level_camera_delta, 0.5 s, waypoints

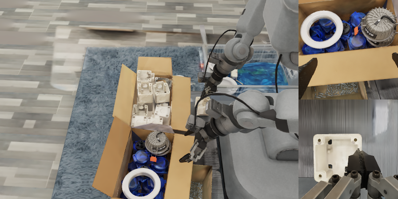R 226 1099 1017, -34 94 2, 3 -1 100, 3. L 101 915 622, -55 83 12, 22 1 98, 100. Camera 1160, -1 74 68, 100 1 0

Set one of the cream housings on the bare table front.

R497505498500500501497
